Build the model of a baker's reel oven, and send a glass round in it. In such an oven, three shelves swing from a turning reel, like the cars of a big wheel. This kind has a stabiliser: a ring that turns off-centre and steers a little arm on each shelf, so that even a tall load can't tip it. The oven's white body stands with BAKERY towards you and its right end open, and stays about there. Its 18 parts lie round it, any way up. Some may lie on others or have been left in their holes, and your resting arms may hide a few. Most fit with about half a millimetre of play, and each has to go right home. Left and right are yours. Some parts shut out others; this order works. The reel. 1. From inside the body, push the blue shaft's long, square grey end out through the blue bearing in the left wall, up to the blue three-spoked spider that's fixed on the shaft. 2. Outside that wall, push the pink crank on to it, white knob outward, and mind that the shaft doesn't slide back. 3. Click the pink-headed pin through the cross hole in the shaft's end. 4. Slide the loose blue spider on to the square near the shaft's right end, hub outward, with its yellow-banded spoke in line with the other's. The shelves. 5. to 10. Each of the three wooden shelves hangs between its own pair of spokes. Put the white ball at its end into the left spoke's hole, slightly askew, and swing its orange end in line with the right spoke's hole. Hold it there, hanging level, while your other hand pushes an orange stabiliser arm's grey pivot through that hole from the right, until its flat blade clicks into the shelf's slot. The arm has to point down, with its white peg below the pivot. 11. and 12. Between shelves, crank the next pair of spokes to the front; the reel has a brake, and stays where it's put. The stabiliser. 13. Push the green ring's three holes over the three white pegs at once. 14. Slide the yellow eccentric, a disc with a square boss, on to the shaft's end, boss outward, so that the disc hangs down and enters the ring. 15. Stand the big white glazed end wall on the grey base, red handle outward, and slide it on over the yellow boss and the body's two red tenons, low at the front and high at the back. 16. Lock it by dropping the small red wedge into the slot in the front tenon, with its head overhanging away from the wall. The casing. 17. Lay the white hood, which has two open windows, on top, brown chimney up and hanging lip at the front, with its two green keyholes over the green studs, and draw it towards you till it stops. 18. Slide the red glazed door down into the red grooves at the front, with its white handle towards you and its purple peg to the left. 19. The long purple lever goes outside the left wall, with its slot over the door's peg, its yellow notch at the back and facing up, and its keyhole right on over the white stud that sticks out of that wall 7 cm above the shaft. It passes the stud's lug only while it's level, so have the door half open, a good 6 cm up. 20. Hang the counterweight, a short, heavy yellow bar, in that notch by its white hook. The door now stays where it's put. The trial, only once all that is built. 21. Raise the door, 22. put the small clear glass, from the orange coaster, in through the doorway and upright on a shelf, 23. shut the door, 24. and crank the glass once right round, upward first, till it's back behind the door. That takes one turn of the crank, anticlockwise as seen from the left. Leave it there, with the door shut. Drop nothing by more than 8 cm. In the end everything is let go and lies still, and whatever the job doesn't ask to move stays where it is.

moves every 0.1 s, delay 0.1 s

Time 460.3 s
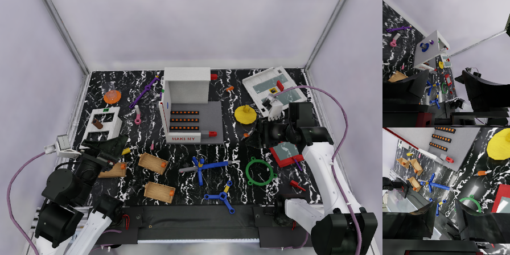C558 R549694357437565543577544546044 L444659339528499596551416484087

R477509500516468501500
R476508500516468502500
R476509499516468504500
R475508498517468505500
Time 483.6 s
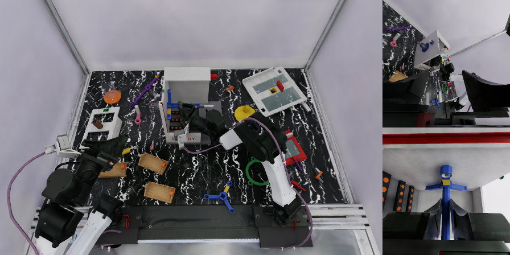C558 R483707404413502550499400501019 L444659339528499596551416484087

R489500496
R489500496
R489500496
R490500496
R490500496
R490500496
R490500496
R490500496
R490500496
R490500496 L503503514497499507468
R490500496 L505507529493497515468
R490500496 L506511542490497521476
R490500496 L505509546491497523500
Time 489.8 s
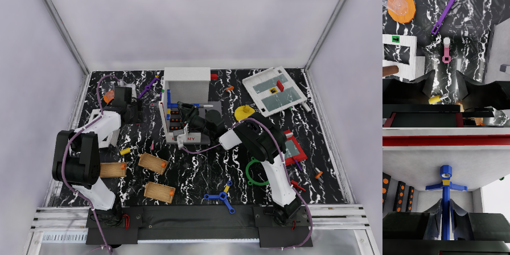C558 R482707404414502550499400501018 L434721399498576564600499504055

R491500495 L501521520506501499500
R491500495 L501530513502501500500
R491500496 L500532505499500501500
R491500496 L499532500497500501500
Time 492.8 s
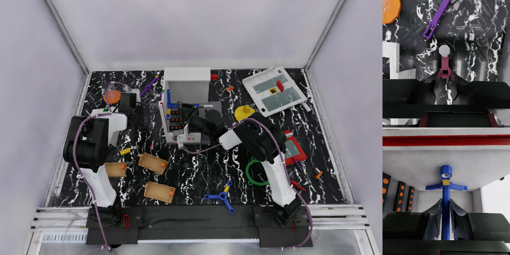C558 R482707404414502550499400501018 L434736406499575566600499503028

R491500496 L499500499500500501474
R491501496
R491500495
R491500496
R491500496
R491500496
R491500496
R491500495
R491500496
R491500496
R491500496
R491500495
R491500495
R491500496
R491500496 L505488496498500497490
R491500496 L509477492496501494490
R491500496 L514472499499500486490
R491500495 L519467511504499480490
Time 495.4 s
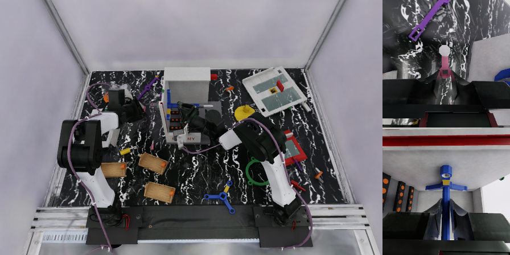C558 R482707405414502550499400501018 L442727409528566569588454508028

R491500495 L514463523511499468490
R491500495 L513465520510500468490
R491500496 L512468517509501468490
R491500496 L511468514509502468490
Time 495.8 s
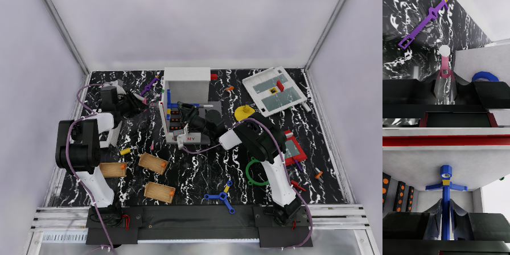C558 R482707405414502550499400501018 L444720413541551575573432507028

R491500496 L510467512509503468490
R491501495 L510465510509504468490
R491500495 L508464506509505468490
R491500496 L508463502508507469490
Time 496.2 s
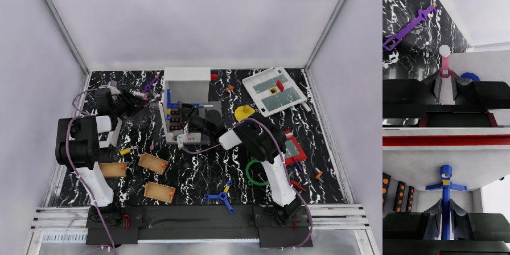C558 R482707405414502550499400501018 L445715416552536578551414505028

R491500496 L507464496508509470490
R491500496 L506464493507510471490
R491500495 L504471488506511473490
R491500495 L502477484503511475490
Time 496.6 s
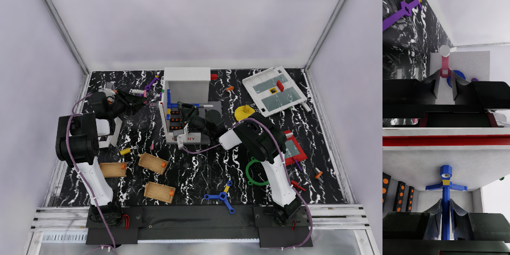C558 R482707405414502550499400501018 L446709415561518577526404502028

R491500496 L500485483502510479490
R491500496 L499489483501509483490
R491501495 L499491486501508487490
R491500495 L499491490502506491490
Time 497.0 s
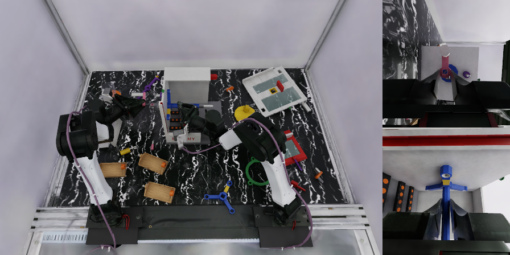C558 R482707405414502550499400501018 L446708410568507573507400503028

R491501495 L502492493502505494490
R491500496 L505495495502504496490
R491501496 L507498495501504496490
R491500495 L508500495501504497490
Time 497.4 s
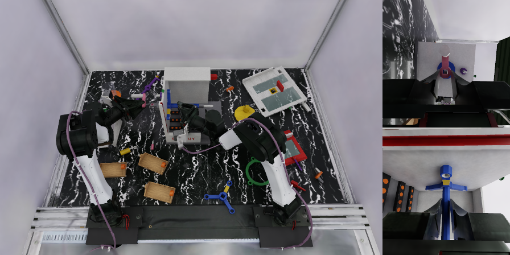C558 R482707405414502550499400501018 L446707408570503572501400504028

R491500495 L508501495500503497490
R491500495 L507500497501503498490
R491500496 L507498498502503498490
R491501495 L506497500503503499490
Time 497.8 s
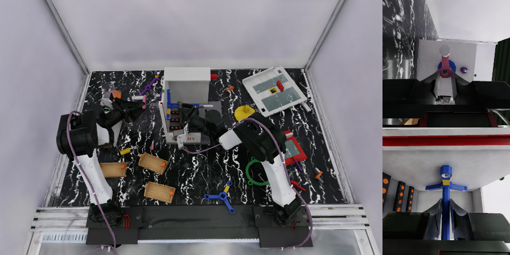C558 R482707405414502550499400501018 L446708407570503572499400506028

R491500496 L506497500503503499490
R491500496 L505498500502503499490
R491500495 L505497500502503499490
R491500495 L505498500502503499490
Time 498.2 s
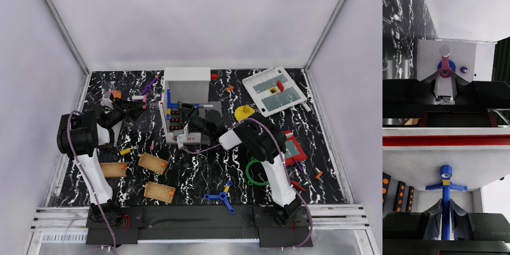C558 R482707405414502550499400501018 L447708407570503571498400505028

R491500496 L503496501502502500490
R491500496 L501496501
R491500496 L500495502
R491500495 L499495503
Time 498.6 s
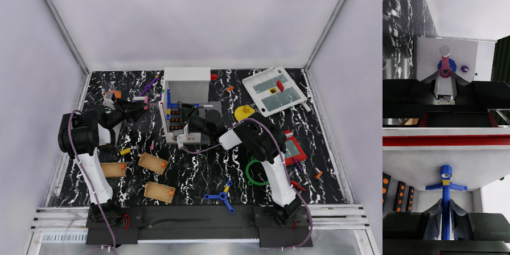C558 R482707405414502550499400501018 L448708406572502570497400505028

R491500495 L499496503
R491500496 L499496502
R491500496 L499498501
R491500496
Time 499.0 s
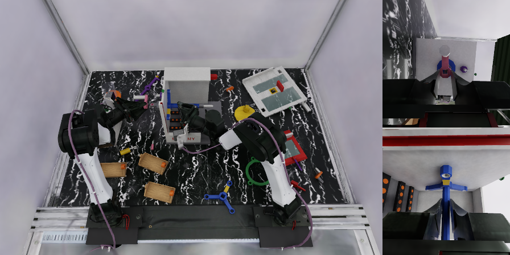C558 R482707405414502550499400501018 L448707407572501570498400504028

R491500495
R491500495 L502498499501501500490
R491500496 L505496498502503501490
R491500496 L506496497503504501490
R491500495 L506496497503504501490
R491500495 L504497497502503501490
R491500495 L502498498
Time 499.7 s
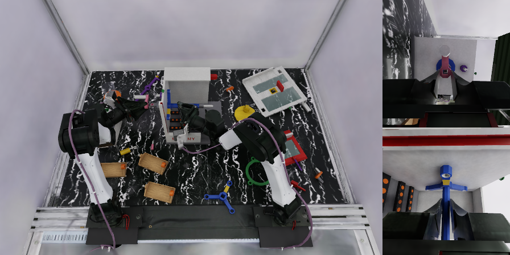C558 R482707405414502550499400501018 L449707406574501568498400503028

R491501496 L502498499
R491500496 L501498499
R491500496 L501498500
R491500495 L501498500
R491500495
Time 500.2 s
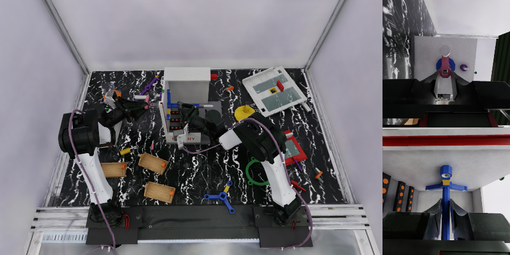C558 R482707405414502550499400501018 L449707406574501567498400503028

R491500496
R491500495
R491500495
R491500496
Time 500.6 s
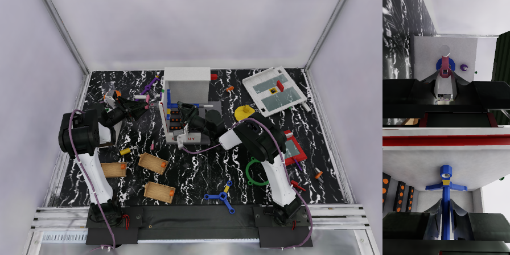C558 R482707405414502550499400501018 L449707406574500567499400502028

R491500496
R491500495 L501499500
R491500495 L503498501501499500490
R491500496 L504498501
R491500495 L504498501
R491500495 L503498501
R491500495 L502499502
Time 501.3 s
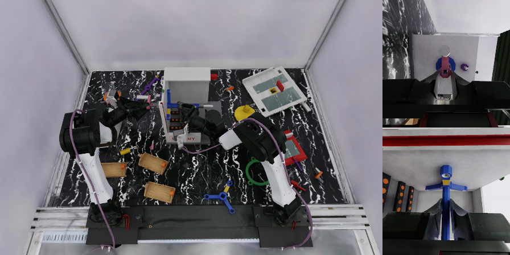C558 R482707405414502550499400501018 L451707406576500566499400502028

R491500495 L503499501
R491500495 L504499501
R491500496 L504499500
R491500495 L504500499
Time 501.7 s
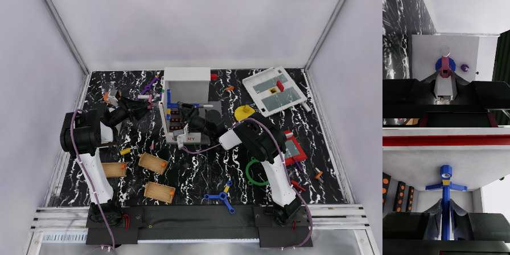C558 R482707405414502550499400501018 L453707406575500566499400502028

R491501495 L502500499
R491500495 L502500498
R491500495
R491500495
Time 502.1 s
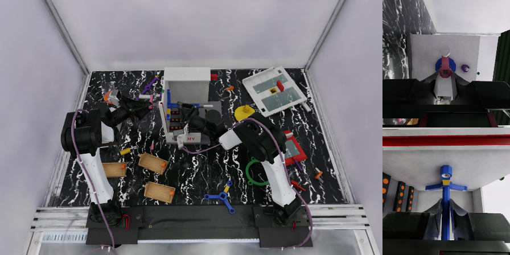C558 R482707405414502550499400501018 L454707406575500566499400502028

R491500495 L499500498
R491500496 L499500498
R491500495 L499500498
R491500496
R491500495
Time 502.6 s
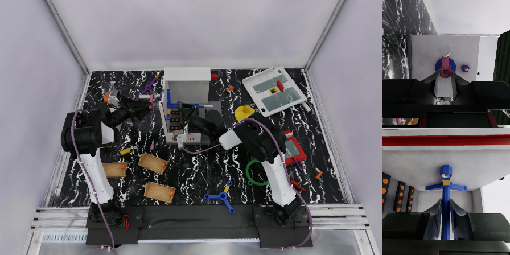C558 R482707405414502550499400501018 L453707406574500567499400501028

R491500495
R491500495
R491500496
R491500496
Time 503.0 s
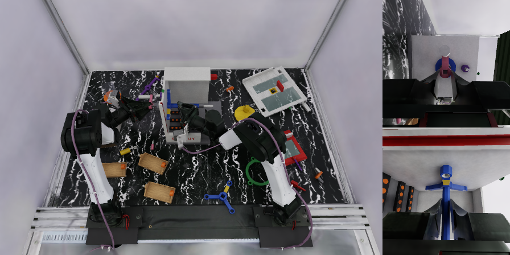C558 R482707405414502550499400501018 L453707406574500568499400501028

R491501495 L505500497499503499490
R491500495 L509500494499505499490
R491500495 L513500493499506499490
R491500495 L516500493499506499490
R491500496 L519500493499506499490
R491501495 L521500493499505499490
R491500495 L519500494499505500490
R491500495 L518500493499505500490
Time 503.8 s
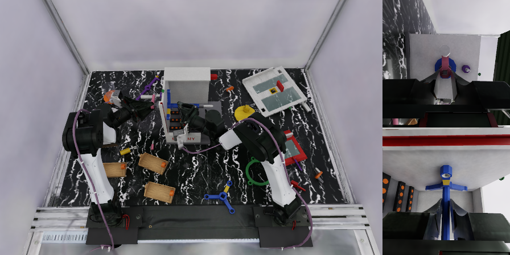C558 R482707405414502550499400501018 L456706406574500567499400501028

R491500495 L517500493499505500490
R491500496 L517500492499505500490
R491501496 L516500492499506500490
R491500495 L513500492499506500490
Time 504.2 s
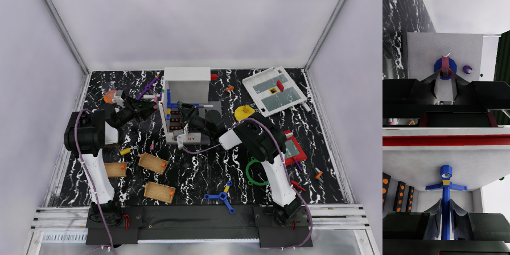C558 R482707405414502550499400501018 L459706406574500567499400502028

R491500495 L513500492499506500490
R491500495 L513500492499506500490
R491501495 L513500492499506500490
R491500495 L513500492499506500490
R491500496 L512500492499506500490
R491500495 L512500493499506500490
R491501495 L511500493500506500490
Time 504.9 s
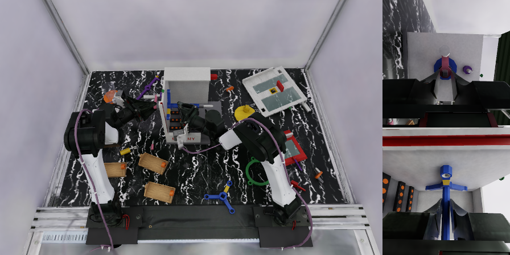C558 R482707405414502550499400501018 L459706406574500567499400502028

R491501495 L511500493500505500490
R491500495 L511500493500505500490
R491500495 L511500493500505500490
R491500495 L511500493500506500490
R491500496 L511500493500506500490
R491500495 L511500493500506500490
R491500495 L511500493500506500490
R491500495 L511500493500505500490
R491500495 L508500495500504500490
R491501495 L506500496500503500490
R491500495 L504500497
R491500495 L502500499500501500490
R491501496 L499499500
R491501495
R491500495
R491500495
R491500496
R491500495
R491501495
R491500495
R491500495
R491501495
R491501496
R491500496
R491500496
R491500495
R491500495
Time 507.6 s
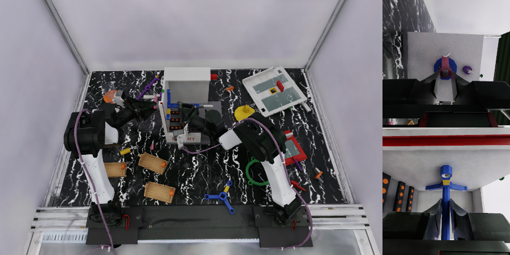C558 R482707405414502550499400501018 L459706406574501567499400503028

R491500495
R491500495
R491501495
R491500496 L499500498501502500490
R491500495 L499500497501504500490
R491500495 L503497496503504500490
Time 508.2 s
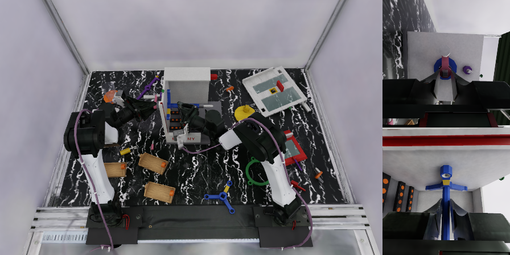C558 R482707405414502550499400501018 L459706406574501567499400503028

R491500495 L506495496505503500490
R491500495 L505500496504502500490
R491501495 L505505497502502500490
R491500495 L505505498499502500490
R491500495 L505505498495502500490
R491500495 L505498498501503500490
R491500495 L505491498508502500490
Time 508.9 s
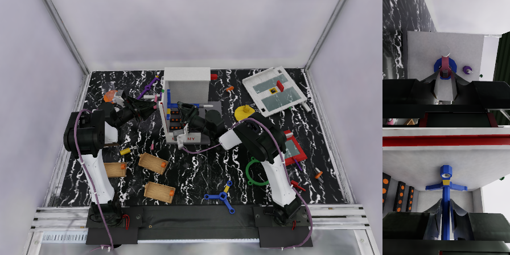C558 R482707405414502550499400501018 L459707406575502566499400504028

R491501495 L505494498507502500490
R491500495 L505497497505502500490
R491500495 L505500497504502500490
R491500495 L505501497503502500490
R491500495 L505502496500502500490
R491500495 L505503496496502500490
R491500495 L505501496500502500490
R491500496 L506499497503502500490
R491501495 L506499497503502500490
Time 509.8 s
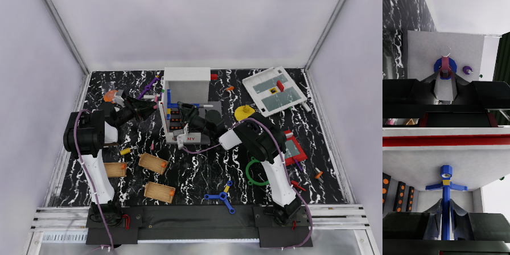C558 R482707405414502550499400502018 L459707406575502566499400504028

R491500495 L506499497503502500490
R491500495 L506499497503502500490
R491500495 L506499497503502500490
R491500495 L506499497503502500490
R491500495 L506499497503502500490
R491500496 L505499497503502500490
R491500495 L505499497503502500490
R491500495 L505499497503502500490
R491500495 L505499497
R491500495 L505499497
